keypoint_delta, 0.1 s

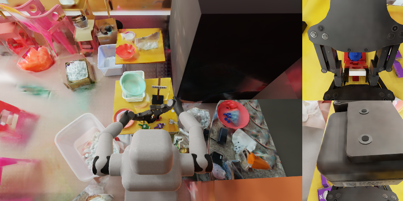R 7 1347 528, -65 75 -15, -21 1 98, 38. L 22 1397 528, 76 63 15, 19 0 -98, 29. Camera 1414, 0 89 46, 100 0 0

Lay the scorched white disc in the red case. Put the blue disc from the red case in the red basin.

R517496503502501496500500505 L480487499500501497497501506
